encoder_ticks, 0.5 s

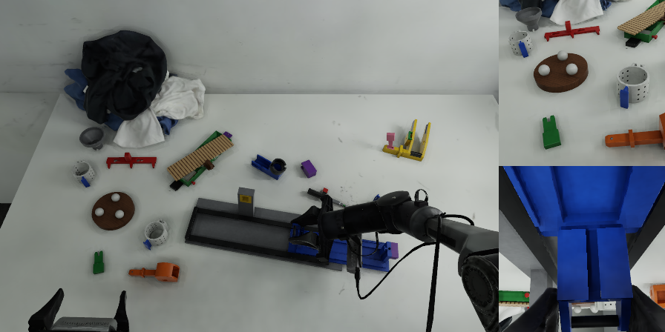R joints 9 110 -56 73 49 54, 338 -82 60, 13 75 -65, -98 18 1, 34. L joints 2 1 0 0 23 6, 178 299 143, 94 4 -33, -1 -99 -14, 100. Camera 18 25 774, 57 0 -82, 0 -100 0
2156,3296,1415,2875,2607,2666,34,2066,2054,2050,2043,2308,2118,100

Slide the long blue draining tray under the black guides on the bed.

2184,3307,1398,2891,2590,2684,33,2066,2054,2050,2043,2308,2118,100
